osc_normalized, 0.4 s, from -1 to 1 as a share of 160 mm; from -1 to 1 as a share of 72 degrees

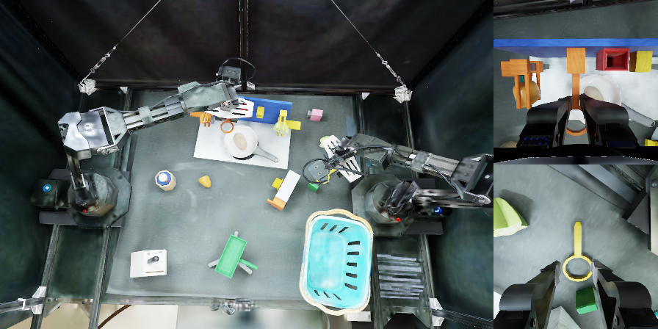R 116 -307 61, 1 1 -100, -86 -52 -1, 33. L 238 44 160, 23 -1 -97, -11 -99 -1, 9. Camera -192 -20 1043, 30 0 -95, 3 -100 1

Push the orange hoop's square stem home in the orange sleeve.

[-0.001, 0.001, 0.000, 0.000, 0.000, 0.000, -0.10, 0.026, -0.001, -0.002, 0.000, 0.003, 0.000, 1.00]
